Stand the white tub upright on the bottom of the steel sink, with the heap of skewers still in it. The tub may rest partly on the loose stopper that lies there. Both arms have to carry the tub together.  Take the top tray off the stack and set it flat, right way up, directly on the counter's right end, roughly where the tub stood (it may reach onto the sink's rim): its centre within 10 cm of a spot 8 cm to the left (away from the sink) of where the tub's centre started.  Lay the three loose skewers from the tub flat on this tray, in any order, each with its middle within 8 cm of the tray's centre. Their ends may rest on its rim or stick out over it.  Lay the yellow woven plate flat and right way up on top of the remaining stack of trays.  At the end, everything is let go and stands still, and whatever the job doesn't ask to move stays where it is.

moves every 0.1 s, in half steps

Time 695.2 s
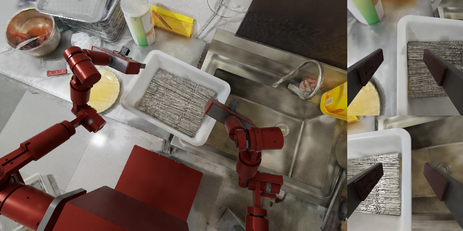C577 R550674302513584553588516455063e564664231 L461674348536584540587485453064e411668293 E500540

hold
hold
hold
R499528503 L499526496
R497556503 L498556494498498501500
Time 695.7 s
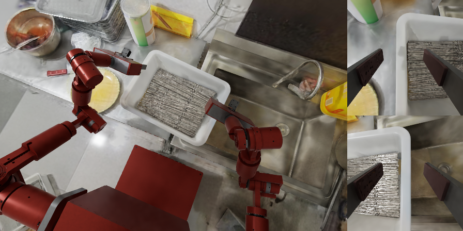C577 R550678302512584553588516455063e565667230 L461679348536584540587484454064e410671292 E500540

R496564501 L499564496
R494560502 L503560497
R493558503 L507558495
R493556503 L507556495e472534483
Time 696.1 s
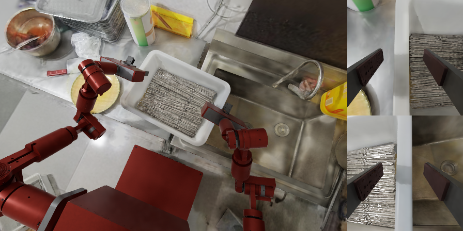C577 R549691303512584553588516455063e564675225 L462692347536584540588484455064e408679287 E500540

R496532501 L503532497e476518494
R498508501e490506496 L499508498
Re488502498
hold
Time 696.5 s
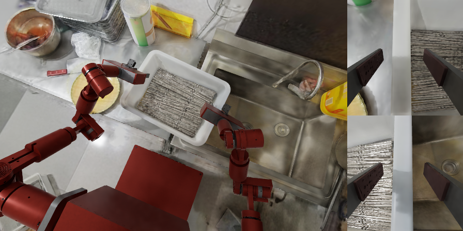C577 R549694303513584553588515454063e563678223 L462695347535585539588484454064e405681286 E500540

hold
hold
R500498500500498500460 L499500503500500500460
R500498500500500500460 L500500500500500500460
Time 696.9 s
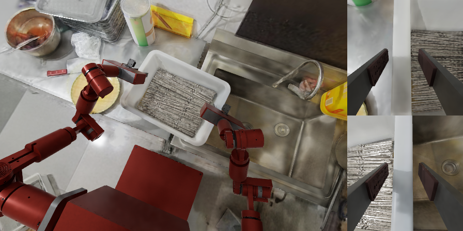C577 R549694303513584553588515455036e563678223 L462695347536585540588484455037e405681286 E500540

R500500500500500500460 L500500500500500500460
R500500500500500500473 L500498500500500500472
R500500500500500500477 L500498500500500500476
R500500500500498500477 L500500500500500500476
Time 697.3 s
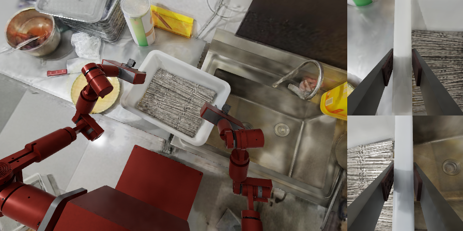C577 R549694303512584553587516454023e563677223 L462695347535585540588484455025e405681287 E500540

R500482500500500500477 L500484500500500500476
R499466498 L500466500
R500460500 L500460500
R502456506 L501456504
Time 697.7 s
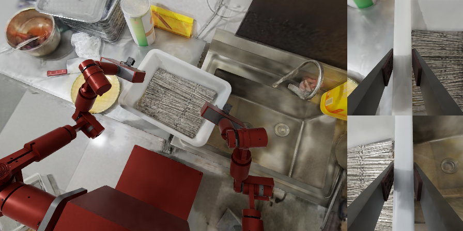C577 R549689302512585551587516454024e563675225 L462690346535586538588485455025e406678289 E500540

R501474504 L501474504e497482514
R501490502 L501490504e492492507
R501496502 L501496502
R501496504 L501496502
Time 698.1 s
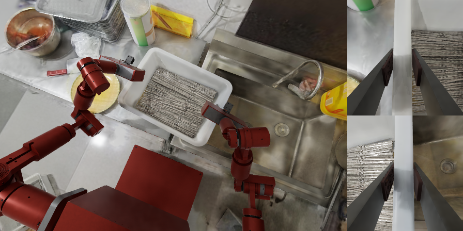C577 R549687302512585551587516453024e563673226 L462688346535585538588485454025e407676290 E500540

R501496502 L501496502
R501496502 L501496502
R501496502 L501496502
R501494502 L501496502
R501496504
R501496504
R501496502
R501496502
R501496502
R501496502 B501494498
R501496502 B501489496
R501496502 B500485494
B500482494
B500482493
